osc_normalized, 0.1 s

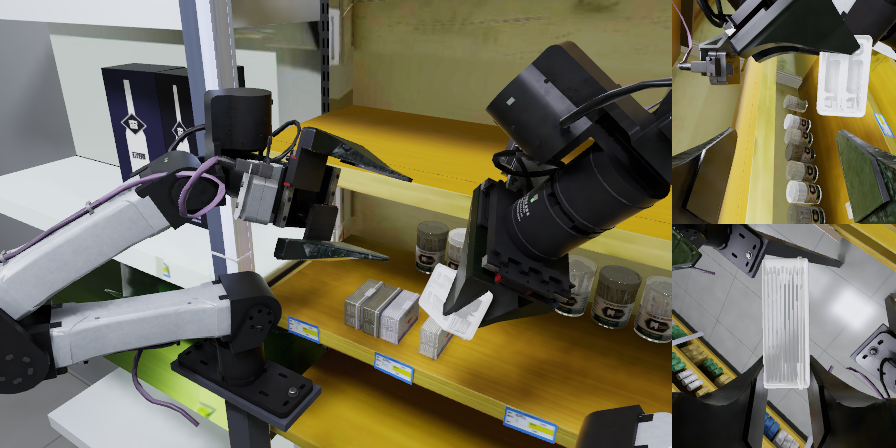R 13 -64 227, 24 60 -76, 49 -75 -43, 29. L 50 45 280, -4 -100 -3, -40 4 -91, 84. Camera -388 -174 499, 76 49 -43, 54 -84 0

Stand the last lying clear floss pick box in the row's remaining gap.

[0.000, 0.000, 0.000, 0.000, 0.000, 0.000, 0.58, 0.029, 0.001, 0.052, 0.002, 0.003, 0.052, -0.93]
